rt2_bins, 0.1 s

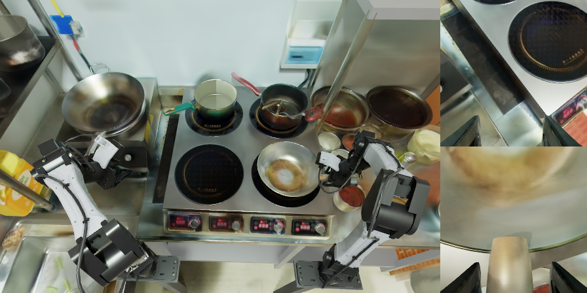R 322 -341 236, 11 33 -94, 94 -35 -1, 52. L 247 370 407, 57 -42 -71, -58 -81 1, 48. Camera -131 45 1083, 57 3 -82, 4 -100 -1

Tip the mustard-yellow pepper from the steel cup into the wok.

0 128 128 129 128 128 128 115 128 128 128 128 128 128 134
